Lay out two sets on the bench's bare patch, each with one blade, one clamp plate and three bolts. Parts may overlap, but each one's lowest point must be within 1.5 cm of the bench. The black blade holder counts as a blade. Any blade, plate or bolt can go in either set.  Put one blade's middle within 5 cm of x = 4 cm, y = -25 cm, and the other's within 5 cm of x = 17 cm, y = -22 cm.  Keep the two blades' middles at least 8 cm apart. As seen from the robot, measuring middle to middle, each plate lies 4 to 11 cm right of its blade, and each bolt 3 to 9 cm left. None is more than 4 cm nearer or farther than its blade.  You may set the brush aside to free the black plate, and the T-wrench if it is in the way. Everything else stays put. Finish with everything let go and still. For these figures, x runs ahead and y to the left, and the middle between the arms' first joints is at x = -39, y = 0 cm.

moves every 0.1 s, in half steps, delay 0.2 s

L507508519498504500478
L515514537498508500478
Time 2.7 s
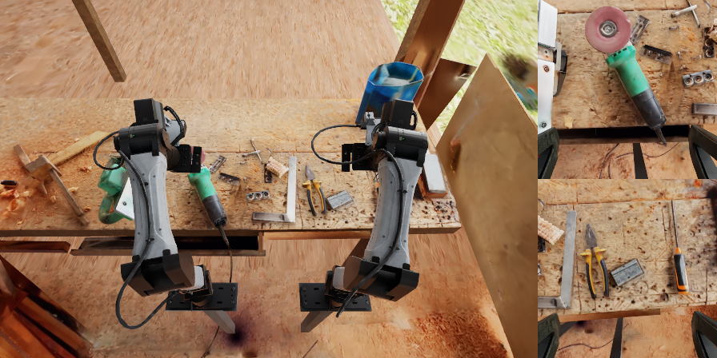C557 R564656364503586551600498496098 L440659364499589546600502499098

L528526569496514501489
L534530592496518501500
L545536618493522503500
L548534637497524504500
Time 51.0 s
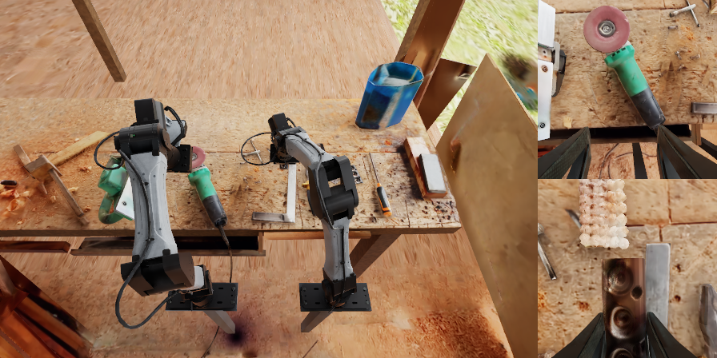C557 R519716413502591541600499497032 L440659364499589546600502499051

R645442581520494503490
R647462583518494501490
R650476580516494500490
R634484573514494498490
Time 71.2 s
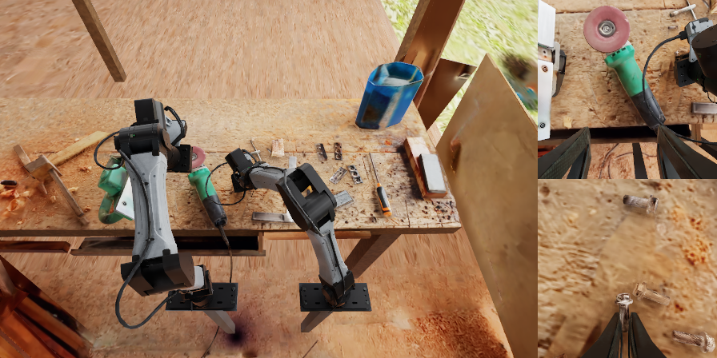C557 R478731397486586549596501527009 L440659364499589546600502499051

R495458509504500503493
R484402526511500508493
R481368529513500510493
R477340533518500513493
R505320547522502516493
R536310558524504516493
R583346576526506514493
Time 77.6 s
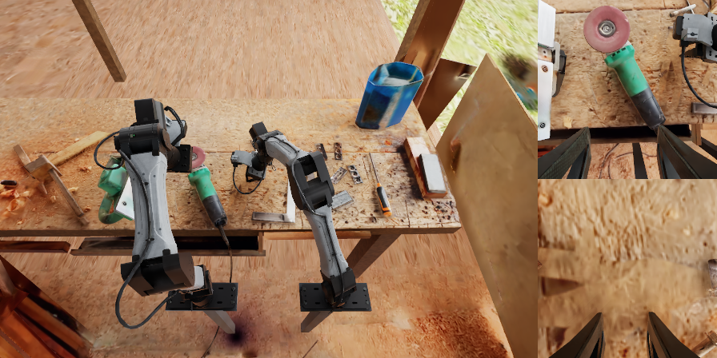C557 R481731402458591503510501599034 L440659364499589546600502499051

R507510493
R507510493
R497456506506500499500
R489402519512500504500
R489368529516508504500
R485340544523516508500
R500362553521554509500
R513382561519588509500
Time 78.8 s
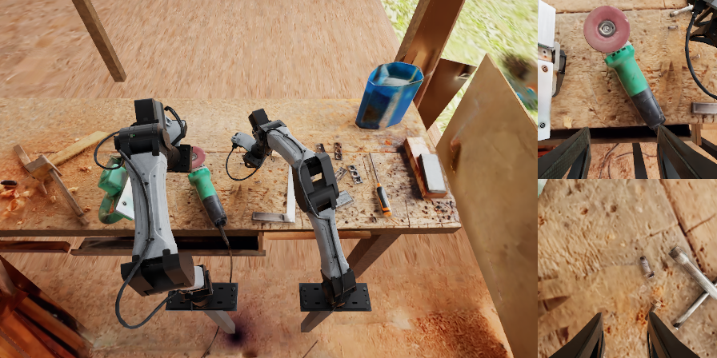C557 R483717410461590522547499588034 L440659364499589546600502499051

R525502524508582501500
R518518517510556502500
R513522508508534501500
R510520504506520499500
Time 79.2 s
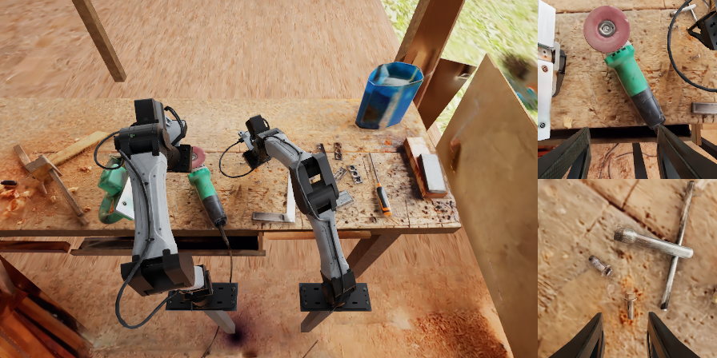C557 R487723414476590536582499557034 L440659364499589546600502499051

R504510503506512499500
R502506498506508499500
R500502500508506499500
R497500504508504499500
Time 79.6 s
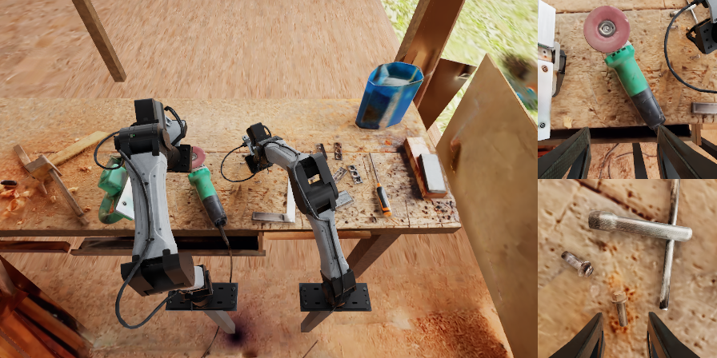C557 R489729414479590538587499549034 L440659364499589546600502499051

R497500506508504499500
R498508500505504497500
R500506498503504496500
R501506496501504496500
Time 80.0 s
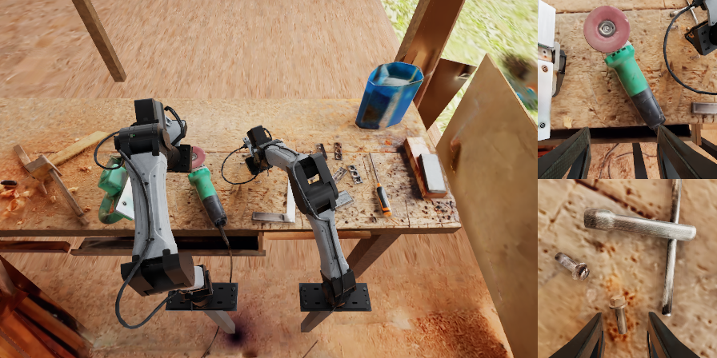C557 R488731415478589541587499549034 L440659364499589546600502499051

R503506496501504496500
R501506494501504496500
R501506496501504494500
R501506494501504494500
R503506496
R503506496
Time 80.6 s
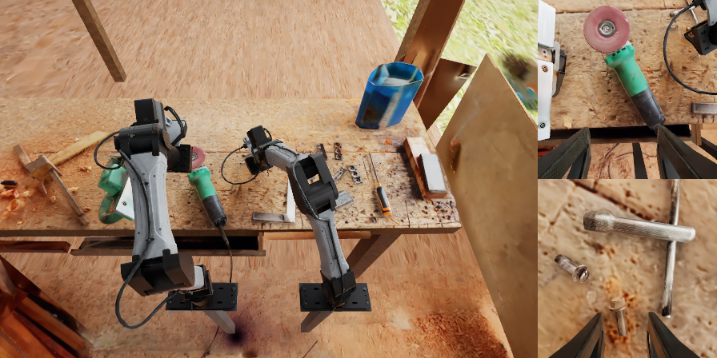C557 R488731415478589541588499548034 L440659364499589546600502499051

R501506494
R501506494501502496467
R503506494501502496467
R507506497501502494489
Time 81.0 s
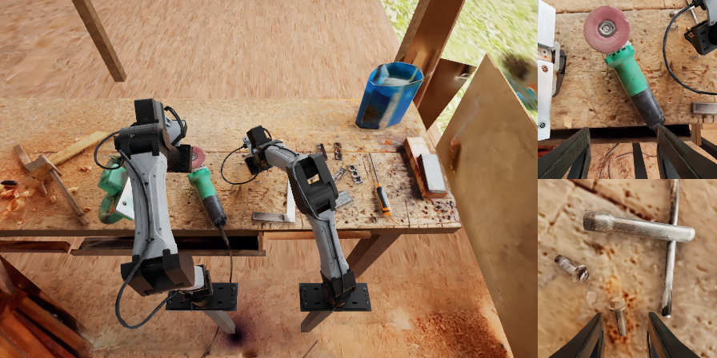C557 R488731415478589541588499548023 L440659364499589546600502499051

R509506497501504496491
R509506497501504496491
R509506497501504496492
R500452514506502501492
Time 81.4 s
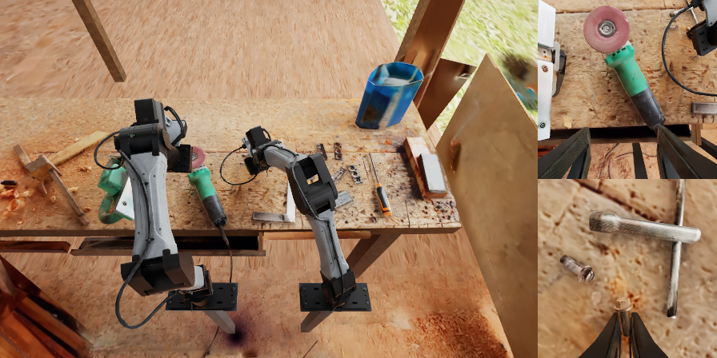C557 R487731415478588541588499548010 L440659364499589546600502499051

R491398531513502506491
R491366535515502508491
R486340540521500509492
R513328545521494509491
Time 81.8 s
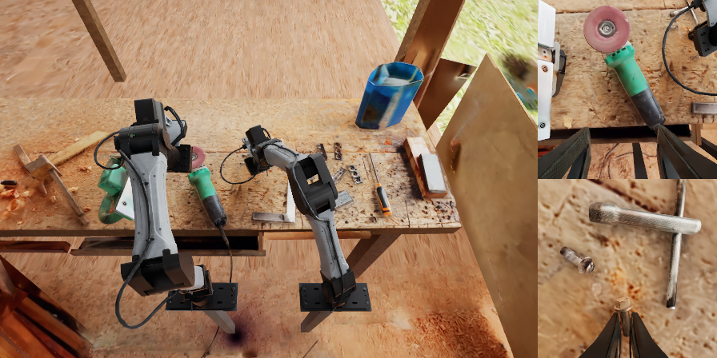C557 R488729413480590538588499548010 L440659364499589546600502499051

R545320551521488509492
R590346573524478512491
R622376588526468514491
R637414584524460512491
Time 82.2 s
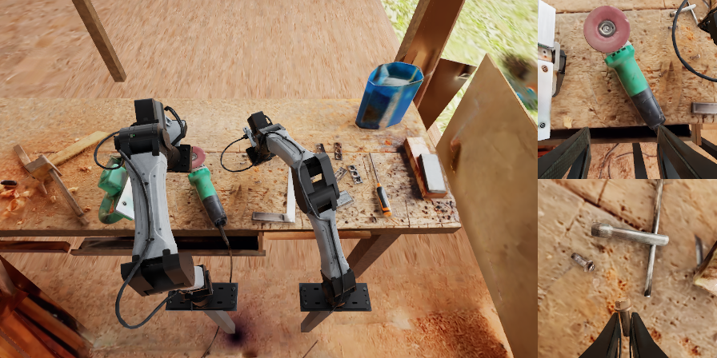C557 R492718416480591535586500550010 L440659364499589546600502499051

R631438581525452510492
R620472577521448509491
R614498572517446509491
R601508568521448509492
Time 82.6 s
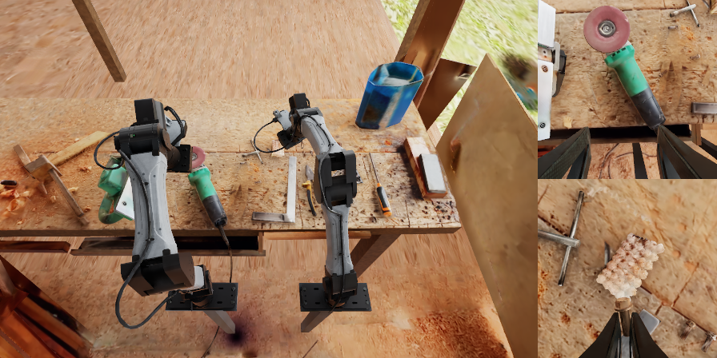C557 R518711429471589536580502560010 L440659364499589546600502499051

R591504565527452508492
R554510547525462506491
R523518534521472505492
R503512521517482505492
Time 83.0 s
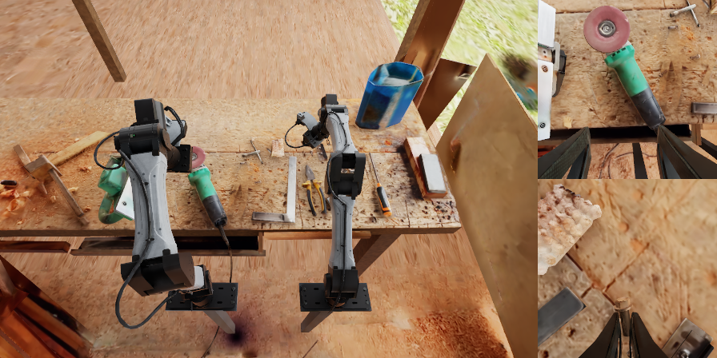C557 R538722437462588528567506574010 L440659364499589546600502499051

R491502521516488504492
R492494513512492504492
R495496509508494503492
R495498507508496503492
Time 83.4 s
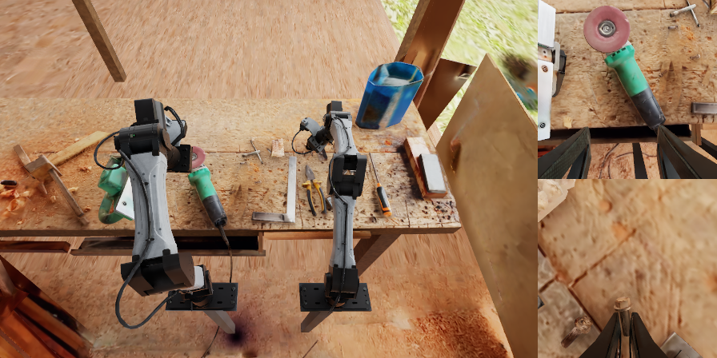C557 R541730439458586528561503579010 L440659364499589546600502499051

R495502505506496503492
R498504500504498501517
R501506496500498498517
R503504494499500496512
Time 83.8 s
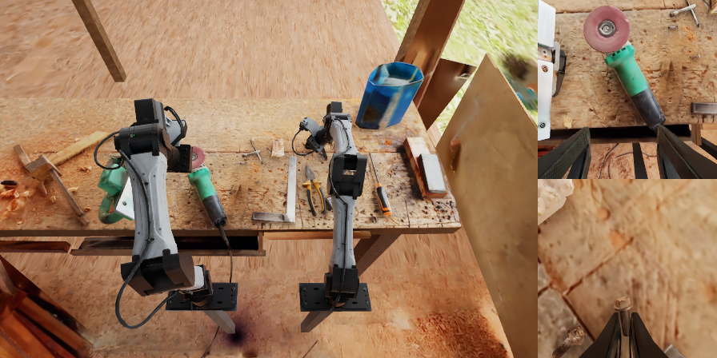C557 R540731441456584531559502581011 L440659364499589546600502499051

R507504495499500494500
R507504495499500494500
R507504495499502494500
R507504495499502494500
R507504495497502493500
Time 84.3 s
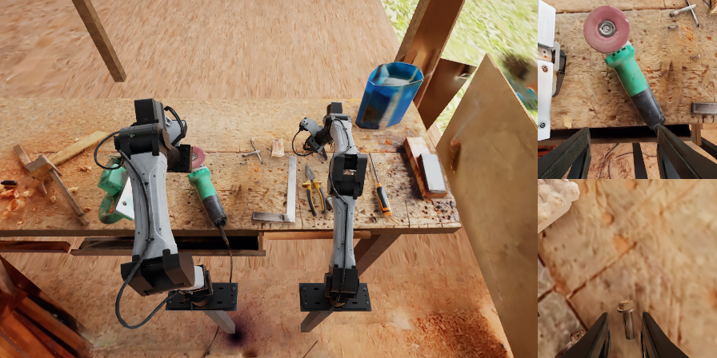C557 R539731441454583531558502581025 L440659364499589546600502499051

R507504495497502493500
R507504497497502493500
R506504499499502494500
R506444515511502496500
R506386529523502495500
R505352531531502497510
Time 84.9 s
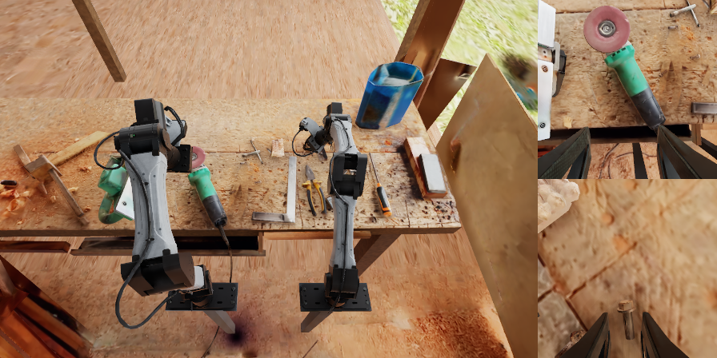C557 R539731441454583531558502581025 L440659364499589546600502499051

R502326537539502498510
R451330505532488501505
R401322483528474502500
R348348460522460503500
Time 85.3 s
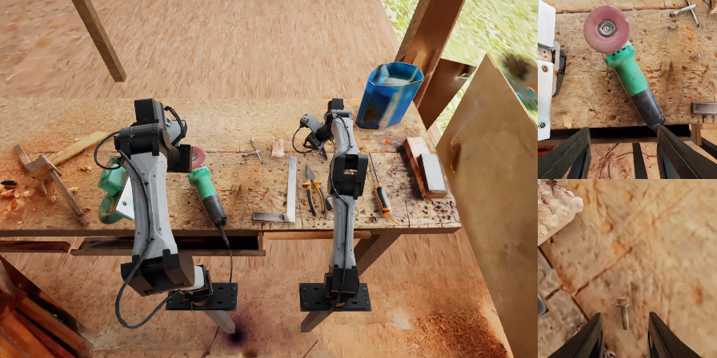C557 R540725441455583533559500581035 L440659364499589546600502499051

R317384454517450505500
R314414449517446509500
R323430452519448511500
R333450454520450513500
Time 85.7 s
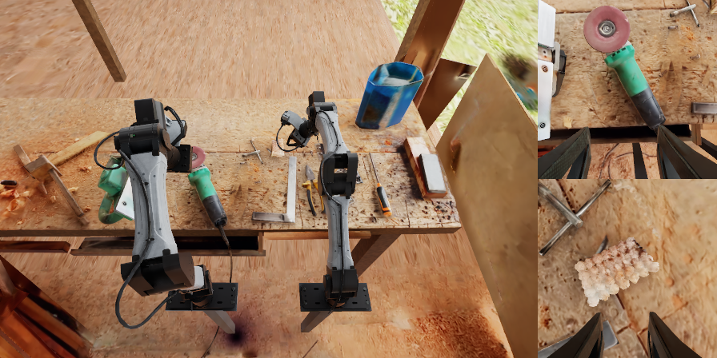C557 R517715433449583523542501591035 L440659364499589546600502499051

R336464450520452515500
R351486453518456515500
R370506450510460512500
R416522467509472509500
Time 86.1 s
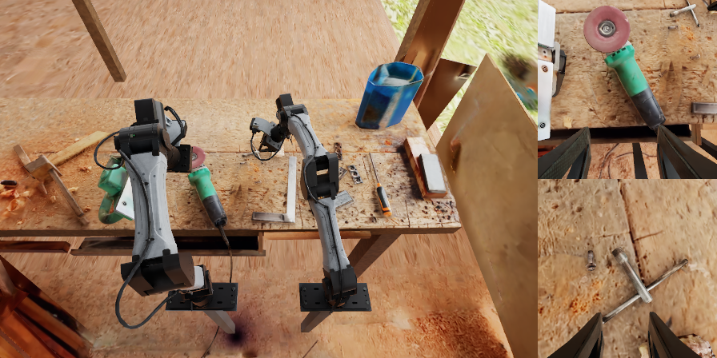C557 R490715425441580512517498599035 L440659364499589546600502499051

R452542484507482509500
R481546491503490507500
R495534495501496504500
R499514496503496505500
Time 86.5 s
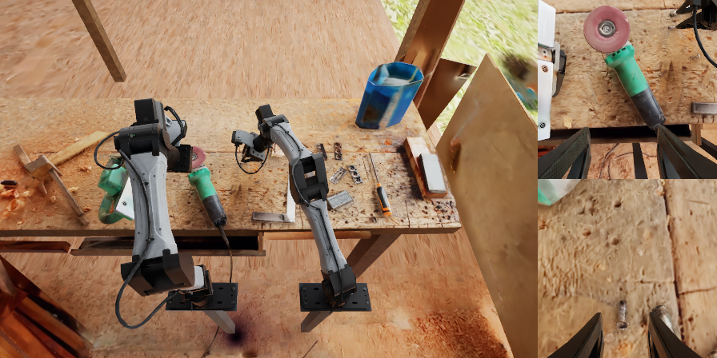C557 R476723418438578505502495600035 L440659364499589546600502499051

R500500498505498505500
R498492500505498507500
R500492500506498503500
R504500501
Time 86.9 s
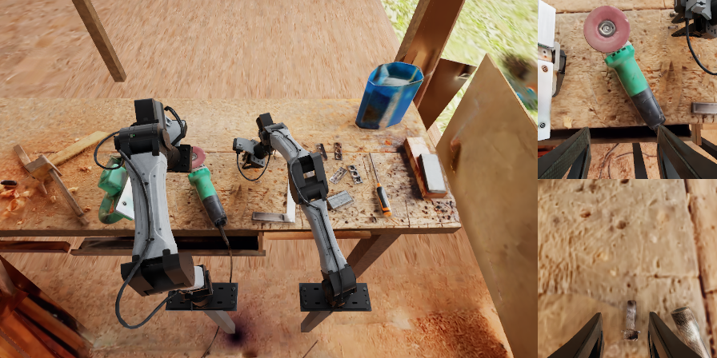C557 R475730417436577503501497600035 L440659364499589546600502499051

R506506503505500497500
R508506503505500495500
R508506503505500493500
R508506501505500493500
